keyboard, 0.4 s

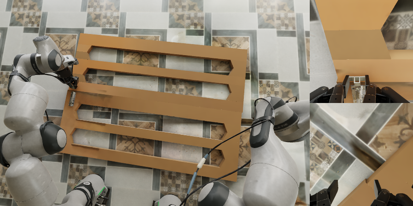R 521 882 38, 0 100 0, -81 0 -59, 68. L -605 955 236, -6 89 -45, 99 -1 -15, 33. Camera 1003, -6 99 12, 100 6 0

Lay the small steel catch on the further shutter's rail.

R> x1 L> x33
